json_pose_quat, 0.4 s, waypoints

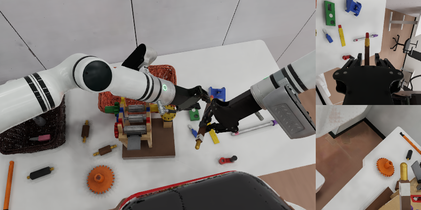R 275 -119 297, -2 68 -73, 69 54 48, 12. L 351 -133 272, 2 -73 -68, 3 -68 73, 29. Camera 112 38 792, 44 -10 -89, -21 -98 0
{"right": {"position": [0.275, -0.119, 0.297], "rotation": [0.145, -0.344, -0.865, -0.335], "gripper": 0.012}, "left": {"position": [0.351, -0.133, 0.272], "rotation": [0.401, 0.916, 0.018, 0.004], "gripper": 0.029}}

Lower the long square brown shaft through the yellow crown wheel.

{"right": {"gripper": 0.000}, "left": {"position": [0.350, -0.159, 0.245], "rotation": [0.405, 0.914, 0.014, 0.001], "gripper": 0.028}}
